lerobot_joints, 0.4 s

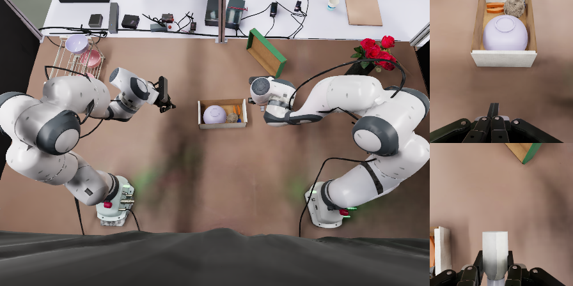R joints 22 13 18 -130 -43 141 74, 459 -216 125, 32 -20 -93, -4 -98 20, 31. L joints -40 2 12 -145 -66 150 115, 423 253 131, 4 -53 -85, -100 -8 0, 0. Camera -147 4 1219, 32 2 -95, 3 -100 -1
{"right_j1.pos": 21.8, "right_j2.pos": 13.2, "right_j3.pos": 17.9, "right_j4.pos": -129.8, "right_j5.pos": -42.9, "right_j6.pos": 141.4, "right_j7.pos": 73.8, "right_grip.pos": 36, "left_j1.pos": -39.8, "left_j2.pos": 2.3, "left_j3.pos": 11.6, "left_j4.pos": -144.8, "left_j5.pos": -65.6, "left_j6.pos": 149.8, "left_j7.pos": 115.2, "left_grip.pos": 0}

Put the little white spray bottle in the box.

{"right_j1.pos": 22.1, "right_j2.pos": 21.1, "right_j3.pos": 22.2, "right_j4.pos": -120.1, "right_j5.pos": -41.0, "right_j6.pos": 138.0, "right_j7.pos": 68.2, "right_grip.pos": 0, "left_j1.pos": -39.8, "left_j2.pos": 2.3, "left_j3.pos": 11.6, "left_j4.pos": -144.8, "left_j5.pos": -65.6, "left_j6.pos": 149.8, "left_j7.pos": 115.2, "left_grip.pos": 0}
